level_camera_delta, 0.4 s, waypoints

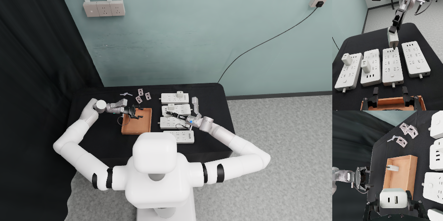R 18 1119 632, -79 36 49, 49 85 17, 48. L -179 1136 655, 92 39 6, -1 17 -99, 46. Camera 1317, -1 86 51, 100 1 0

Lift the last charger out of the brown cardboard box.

R529524517497508451456 L453529534494497552502
